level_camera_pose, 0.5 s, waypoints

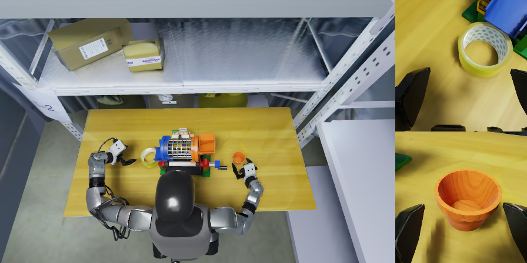R 244 1079 385, -32 28 91, 94 -1 33, 74. L -302 992 394, 61 66 44, 59 0 -81, 80. Camera 1116, 2 89 46, 100 -2 0
R561770346468528591594499533074 L424748349561566544559500419080

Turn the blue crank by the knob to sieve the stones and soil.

R558757340455524586588530537040
